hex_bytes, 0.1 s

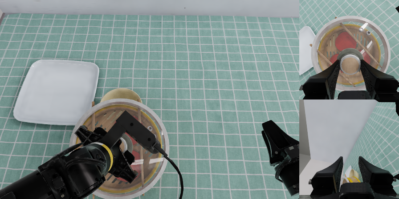R 255 479 187, -26 11 96, 36 93 -1, 37. L -75 522 166, 11 89 45, 76 21 -61, 48. Camera 683, 0 88 48, 100 0 0

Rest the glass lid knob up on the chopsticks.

7FA81D7FA7E880080CA4C7FB802803800800800F73
